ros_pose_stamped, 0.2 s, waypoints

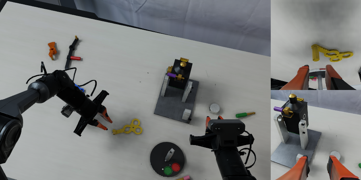R 350 -193 185, 83 22 -50, 25 -97 0, 28. L 302 131 61, -14 -62 -77, 96 -29 6, 22. Camera 68 -32 895, 41 10 -91, 25 -97 0
right_pose: {position: {x: 0.3501, y: -0.1932, z: 0.1846}, orientation: {x: -0.860, y: -0.110, z: -0.494, w: 0.066}}
right_gripper: {position: 0.0275}
left_pose: {position: {x: 0.3023, y: 0.1307, z: 0.0609}, orientation: {x: 0.762, y: 0.552, z: -0.253, w: 0.224}}
left_gripper: {position: 0.0215}

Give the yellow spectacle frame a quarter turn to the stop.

right_pose: {position: {x: 0.3502, y: -0.1931, z: 0.1846}, orientation: {x: -0.860, y: -0.110, z: -0.494, w: 0.066}}
left_pose: {position: {x: 0.3013, y: 0.1355, z: 0.0567}, orientation: {x: 0.745, y: 0.574, z: -0.270, w: 0.209}}
left_gripper: {position: 0.0222}
